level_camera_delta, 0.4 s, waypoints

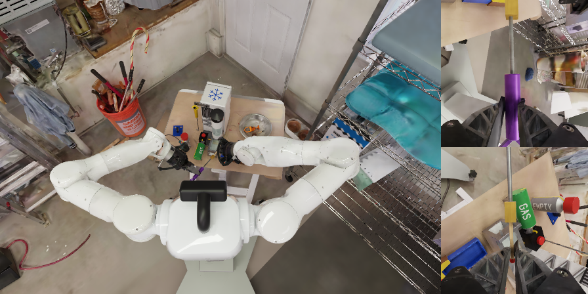R -5 1071 527, -49 79 38, -60 -62 51, 3. L -103 1071 412, 70 65 -29, 52 -74 -42, 16. Camera 1199, 0 89 45, 100 0 0

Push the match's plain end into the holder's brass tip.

R490499488500499500497 L500500500500500500484
